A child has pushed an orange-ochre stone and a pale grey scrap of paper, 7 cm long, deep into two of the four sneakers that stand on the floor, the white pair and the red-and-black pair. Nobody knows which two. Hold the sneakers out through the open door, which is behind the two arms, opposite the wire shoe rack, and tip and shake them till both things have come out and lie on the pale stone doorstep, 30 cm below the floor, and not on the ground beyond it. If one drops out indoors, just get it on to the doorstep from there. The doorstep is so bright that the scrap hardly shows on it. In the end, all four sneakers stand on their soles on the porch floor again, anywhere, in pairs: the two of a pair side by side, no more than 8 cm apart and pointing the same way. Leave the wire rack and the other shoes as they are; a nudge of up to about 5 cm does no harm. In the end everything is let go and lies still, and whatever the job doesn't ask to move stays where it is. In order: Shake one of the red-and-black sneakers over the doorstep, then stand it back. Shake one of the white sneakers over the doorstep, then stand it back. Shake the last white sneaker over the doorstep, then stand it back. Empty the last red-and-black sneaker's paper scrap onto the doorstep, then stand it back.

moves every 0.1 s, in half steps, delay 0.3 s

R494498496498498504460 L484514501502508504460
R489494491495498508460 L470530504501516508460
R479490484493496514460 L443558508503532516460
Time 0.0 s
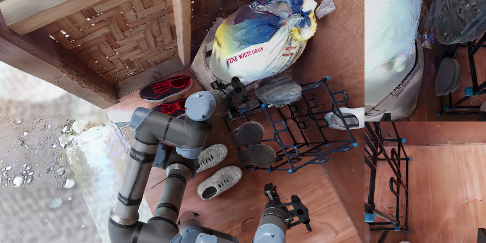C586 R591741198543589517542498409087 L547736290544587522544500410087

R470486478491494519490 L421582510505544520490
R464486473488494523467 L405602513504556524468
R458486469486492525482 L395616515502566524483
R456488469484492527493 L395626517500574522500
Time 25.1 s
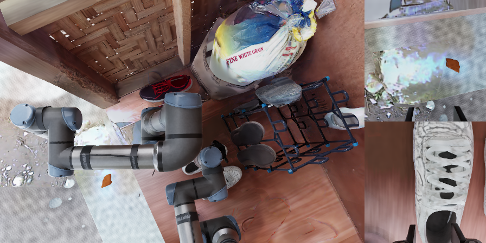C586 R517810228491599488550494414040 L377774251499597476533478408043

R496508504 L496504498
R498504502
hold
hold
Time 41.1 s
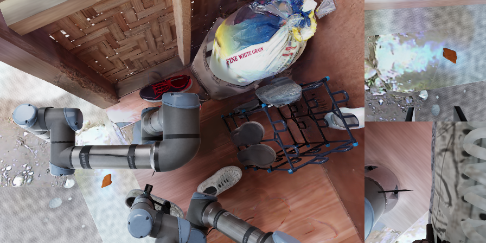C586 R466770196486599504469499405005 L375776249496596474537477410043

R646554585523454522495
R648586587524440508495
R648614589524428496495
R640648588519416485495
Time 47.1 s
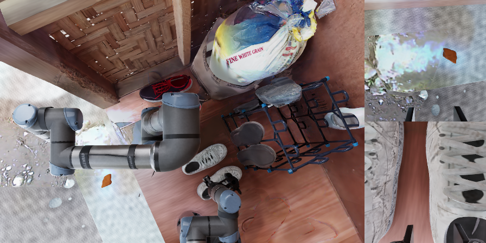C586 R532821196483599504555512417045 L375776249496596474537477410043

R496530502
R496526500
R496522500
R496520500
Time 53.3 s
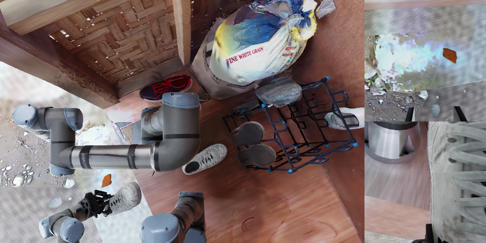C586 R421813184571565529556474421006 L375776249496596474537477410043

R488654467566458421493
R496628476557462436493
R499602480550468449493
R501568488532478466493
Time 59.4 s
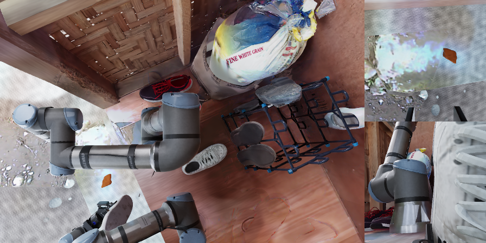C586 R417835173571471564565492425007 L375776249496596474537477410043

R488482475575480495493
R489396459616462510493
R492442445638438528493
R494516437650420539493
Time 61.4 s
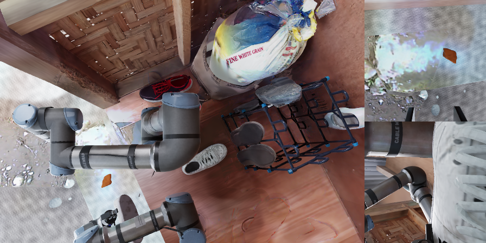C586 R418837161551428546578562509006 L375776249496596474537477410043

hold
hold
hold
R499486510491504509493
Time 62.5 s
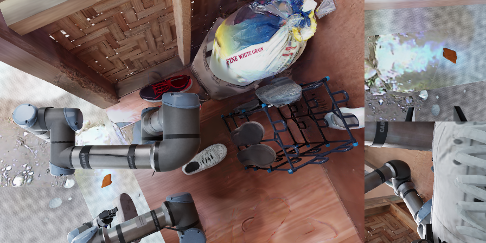C586 R418832165565446553566575494006 L375776249496596474537477410043

R514386581413518588493
R518382582411514590493
R526376582411510590493
R534372583409506590493
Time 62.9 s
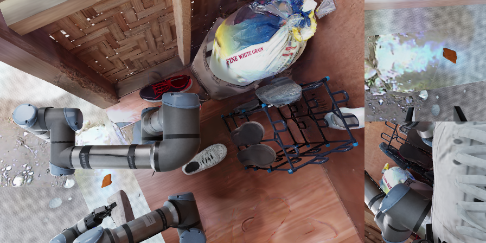C586 R419820175582491556535585462006 L375776249496596474537477410043

R550366584409500590493
R564362585409494588493
R588360587411484588493
R608358586413474588493
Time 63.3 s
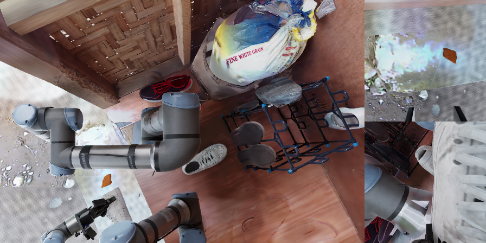C586 R423805184578542546503572430006 L375776249496596474537477410043

R636364584420464584493
R659370580426456583493
R681386571438446578493
R700402562449442575493
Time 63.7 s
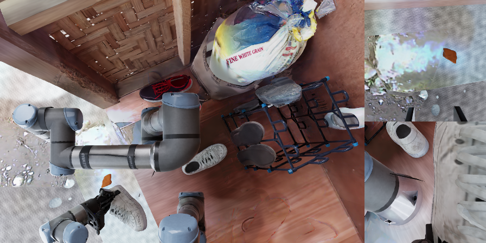C586 R433788195554580526487538408006 L375776249496596474537477410043

R715428549461438567493
R726448536473438562493
R731480519484442553493
R734506503493446548493
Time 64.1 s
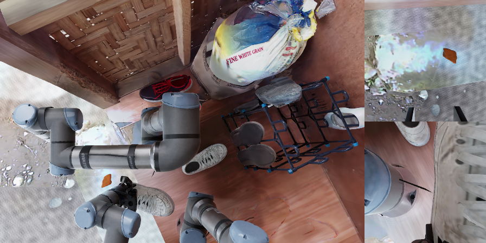C586 R456774204521597509501509400006 L375776249496596474537477410043

R730540486499452538493
R724566476504456530493
R713596465506460523493
R701618458509462515493
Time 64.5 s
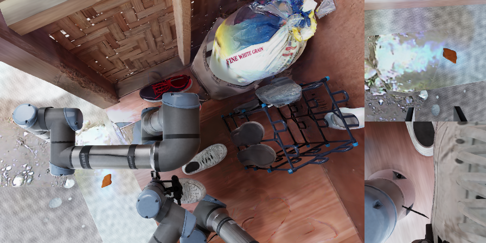C586 R484772206497600504523504403006 L375776249496596474537477410043

R684644457509462509493
R666666456510460507493
R637688462510456505493
R613704466510452505493
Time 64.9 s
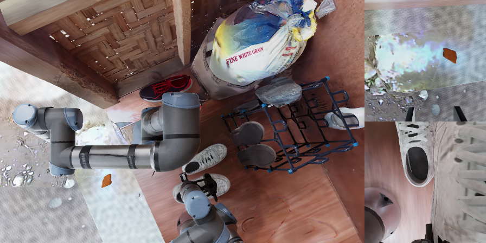C586 R510784203488599505539509408006 L375776249496596474537477410043

R576700469506458504493
R548690471504466506493
R526660476502478504493
R513630483500486504493
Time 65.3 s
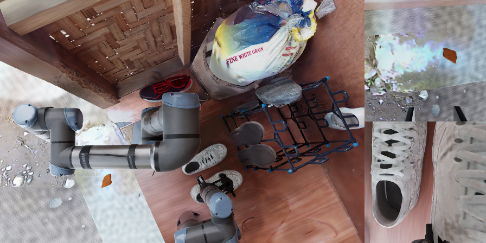C586 R526807199485599506555513417006 L375776249496596474537477410043

R507598488500494502493
R502574494
R500548496
R500528498
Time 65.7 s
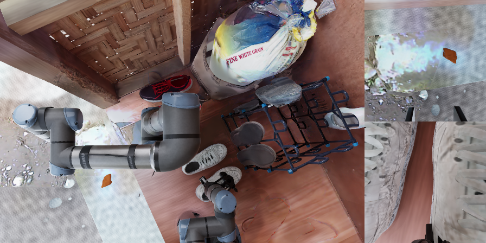C586 R529826196483598505562515423006 L375776249496596474537477410043

R500514500
R500508500
hold
hold
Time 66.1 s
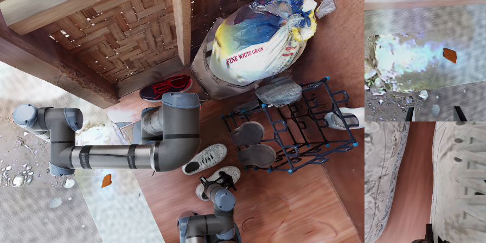C586 R529831196483598505562515423006 L375776249496596474537477410043

hold
hold
hold
hold
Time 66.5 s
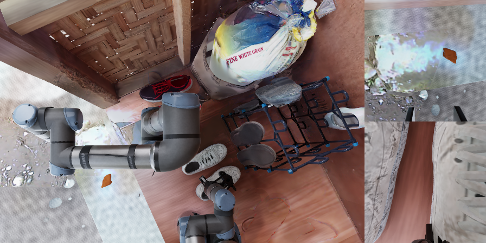C586 R529832196483598505562515423006 L375776249496596474537477410043

R500498500500500500538
R500496500500500500538
R500496500500500500538
R502494500500500500538
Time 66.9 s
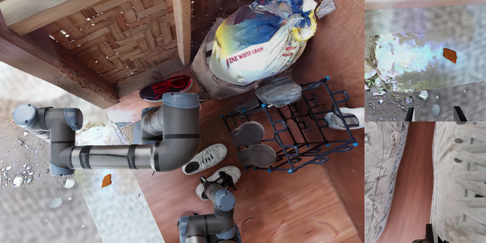C586 R529832196483598505562515423006 L375776249496596474537477410043

R504476498500500500525
R508456497500498500511
R514420495
R521388493
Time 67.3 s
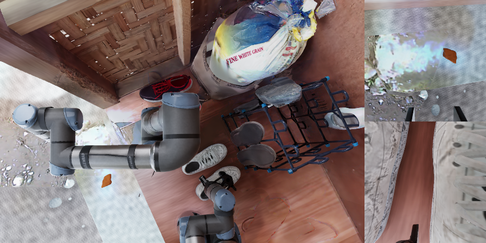C586 R529831196483598505562515423044 L375776249496596474537477410043

R527352490
R533324484
R544304477498502498500
R550294472
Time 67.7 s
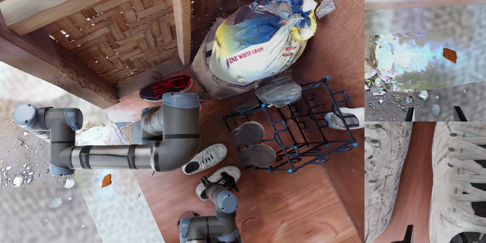C586 R531822196483598505563515423044 L375776249496596474537477410043

R559292466496504496500 L516484507502506498500
R565292465494504494500 L533470514506514496500
R563316466492504493500 L572442535511530491500
R560340468492504493500 L606418554515544487500
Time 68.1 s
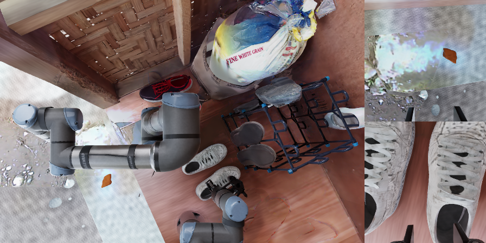C586 R536798194483598505562514423044 L375776249496596474537477410043

R554370472492504495500 L635406572517554485500
R548392475492504497500 L656400585519562483500
R544410479492504497500 L670410596519566483500
R541420483492504497500 L677420605519568483500
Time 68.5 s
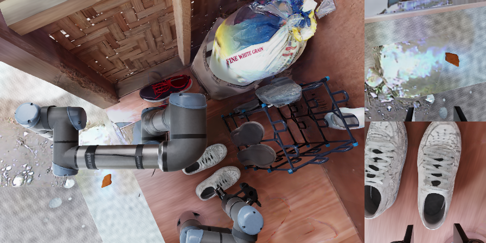C586 R544777190486599503561511421044 L384769254497598479523480405043

R539428485492504497500 L681438611517570485500
R537434485492504497500 L684452615517570485500
R537440485492504499500 L684474619517570485500
R535442486492502499500 L686492622517570487500
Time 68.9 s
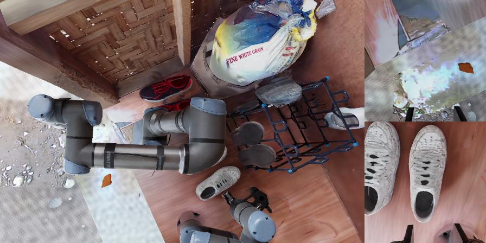C586 R549766188487599500560508420044 L404758266500599487495487401043

R535446486494502500500 L682518623517568485500
R533448488494502500500 L680538623517568483500
R533452488494502500500 L676564623516564479500
R531454488494502500500 L670580620516562475500
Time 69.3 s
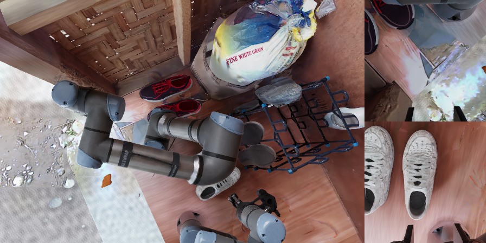C586 R554759187488599498558505419044 L426755281502600494466495406043

R531456488494502500500 L664596616512560473500
R529458488494502502500 L660608614510558473500
R529460490494502502500 L657618609508556474500
R527464490 L657624605506554476500
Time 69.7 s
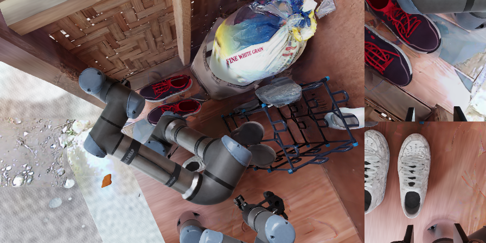C586 R558753186488599496558503418044 L446763296510599499442506418043

R527466492496502502500 L655630601506552478500
R527468492 L655632597505552480500
R525468492496502502500 L656636591507550482500
R525468492 L656638587507550486500
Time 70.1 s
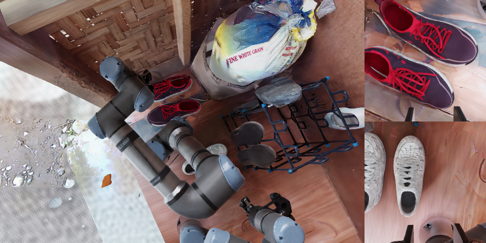C586 R561748185488599494557502418044 L464777309521598499426515434043

R523470492496502502500 L653634579509546489500
R523472492 L647630575511544491500
R519476493496502502500 L626610559511536493500
R517482493 L605590546510530495500
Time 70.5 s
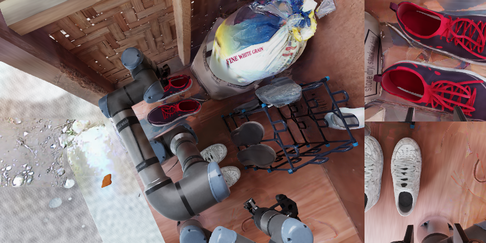C586 R565745184487599493556501417044 L483793321527596497415522452043

R510488495 L572562529506520496500
R506492496 L545538517504512498500
R502496496 L526522508502506500500
R500496498 L514512503
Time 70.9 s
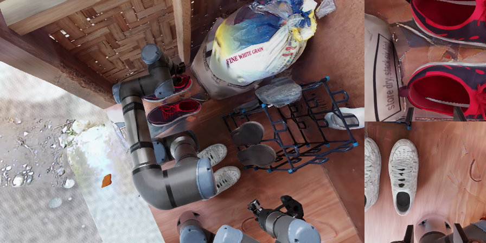C586 R567742183487599492555500417044 L497806328529596497410526466043

L506506500
L504504500
hold
hold
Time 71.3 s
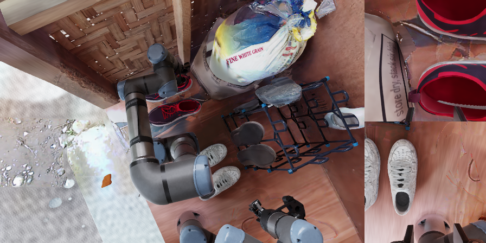C586 R567742183487599491555500417044 L500808329529596497409527468043

hold
hold
hold
L506508498500500498500
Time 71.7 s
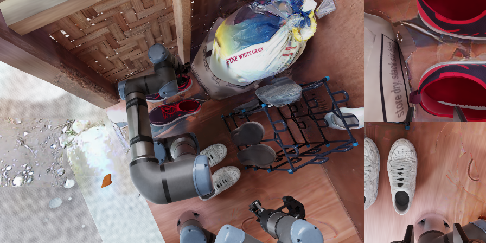C586 R567741183486599491555500417044 L500809329529596497409527469043

L512518497
L520526497502500496500
L526532496502500494500
L528534496502500494500
L528534496502500494500
L524528498
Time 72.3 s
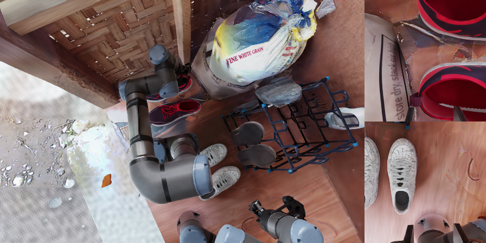C586 R567741183486599491555500417044 L502811329530595497409527469043

L520528497
L516528499
L514528499
L512526499
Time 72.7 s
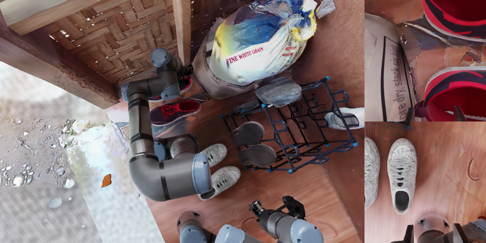C586 R567741183486599491555500417044 L505815328532595498410530469043

L510524501
L508522501
L508522501
L506518500
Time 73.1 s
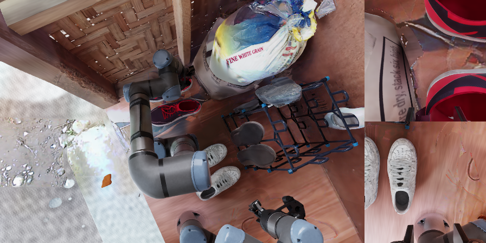C586 R567741183486599491555500417044 L507818328532595498410530469043

L506516500
L506514500
L506514500
L506512500
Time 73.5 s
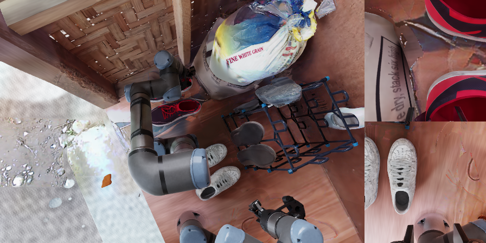C586 R567741183486599491555500417044 L507821328532595498410530469043

L506512500
L504510500
L504510500
L504508500
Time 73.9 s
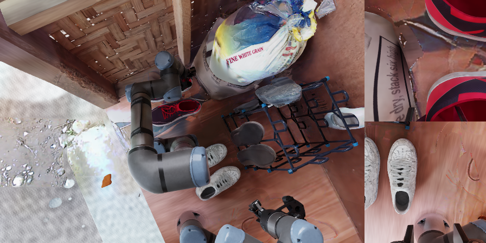C586 R567741183486599491555500417044 L508822328532595498410530469043

L504508500
L504508500
L504508500
L504508500
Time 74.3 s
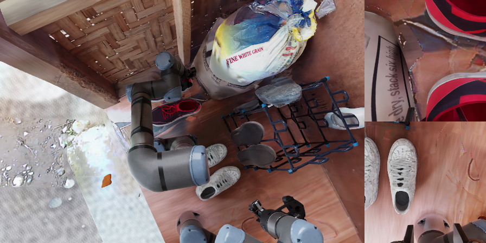C586 R567741183486599491555500417044 L508823328532595498410530469043

L504508500
L504508500
L504508500
L502506500
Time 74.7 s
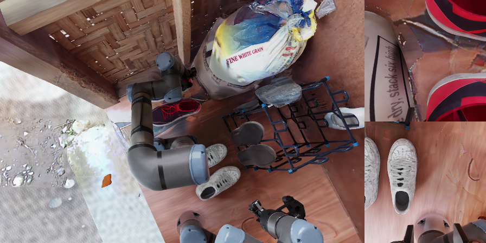C586 R567741183486599491555500417044 L509824328532595498410530469043

L502504500500500500460
L502504500500500500460
L502502500500500500460
hold
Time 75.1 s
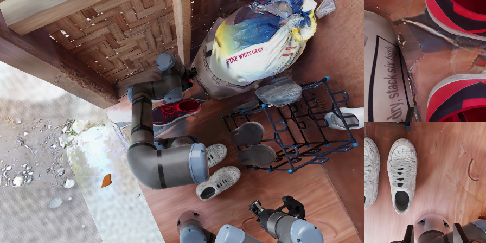C586 R567741183486599491555500417044 L509825328532595498410530469043

L500500500500500500468
L500500500500500500483
L500500498500500500488
L500500498500500500488
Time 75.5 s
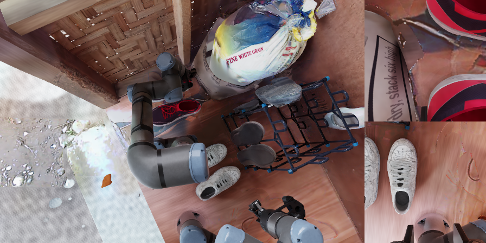C586 R567741183486599491555500417044 L509825328532595499410530469012

L494478496500500500488
L488456493
L473412486498496500490
L459376485498492502490
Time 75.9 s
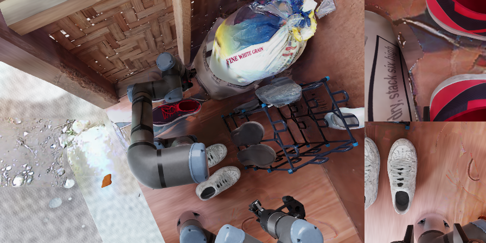C586 R567741183486599491555500417044 L509825328532595498410530469012

L436340473495482508490
L418314464493472512490
L399300451491460515490
L388294442491452517490
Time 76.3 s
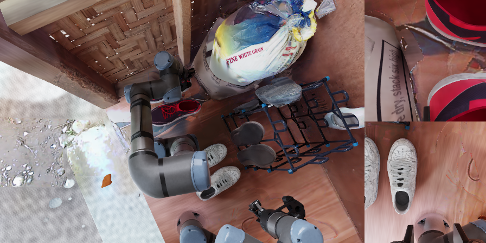C586 R567741183486599491555500417044 L506815326532595498410529466012

L377298431489444519490
L369302422489438519490
L362312414489432519490
L354318407489426519490
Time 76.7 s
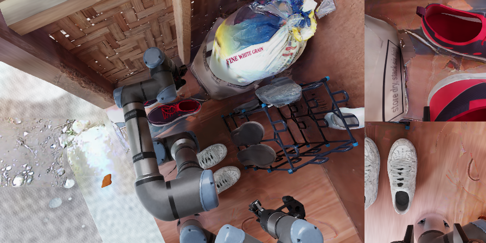C586 R567741183486599491555500417044 L493791321526597499416522451012

L347332399489422517490
L341342392489418517490
L338364388489416513490
L336382386487416509490
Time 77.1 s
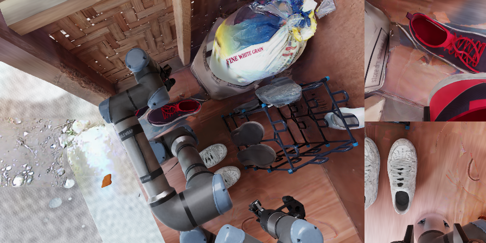C586 R567741183486599491555500417044 L476769311518598500432513428012

L340408386490418501490
L344428389490422495490
L345454391493422487490
L345472391495424484490
